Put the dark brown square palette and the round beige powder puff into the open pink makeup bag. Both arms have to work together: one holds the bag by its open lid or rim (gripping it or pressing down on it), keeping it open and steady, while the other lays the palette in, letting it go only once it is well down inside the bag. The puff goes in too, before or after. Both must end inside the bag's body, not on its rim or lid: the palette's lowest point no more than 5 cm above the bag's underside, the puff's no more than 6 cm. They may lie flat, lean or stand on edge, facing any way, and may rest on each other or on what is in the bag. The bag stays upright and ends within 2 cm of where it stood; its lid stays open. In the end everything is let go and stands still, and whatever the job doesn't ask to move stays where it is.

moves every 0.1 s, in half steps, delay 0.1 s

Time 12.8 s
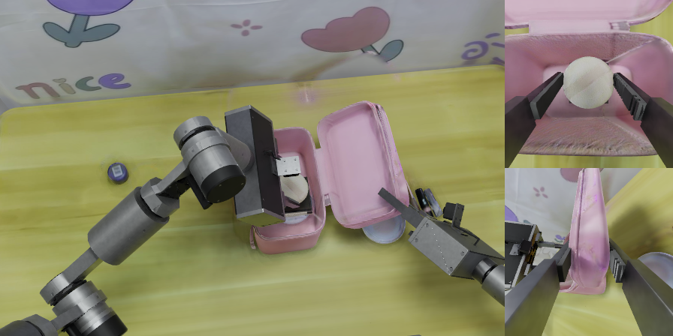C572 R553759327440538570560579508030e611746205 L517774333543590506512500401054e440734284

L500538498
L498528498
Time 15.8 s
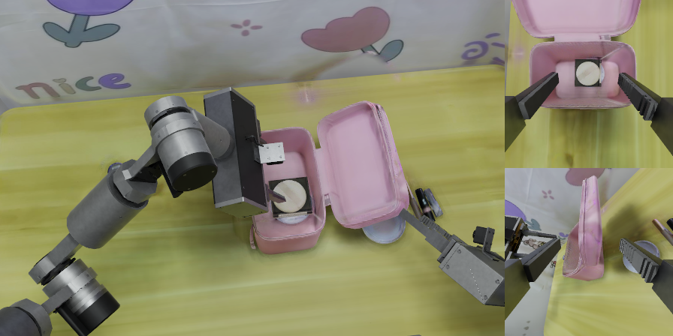C572 R561754317439538570560580508066e619734194 L511755332543590505512500401065e437727290

hold
hold
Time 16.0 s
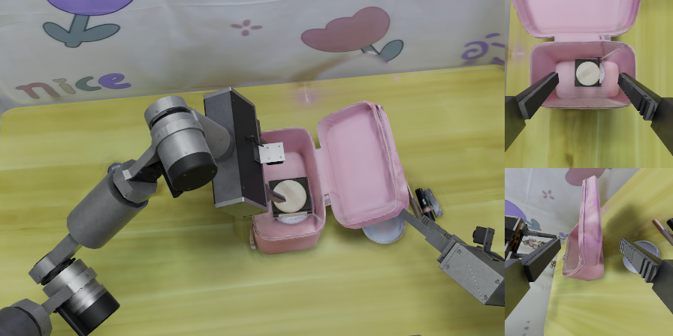C572 R561754317439538570560580508066e619734194 L511755332543590505512500401065e437727290

done
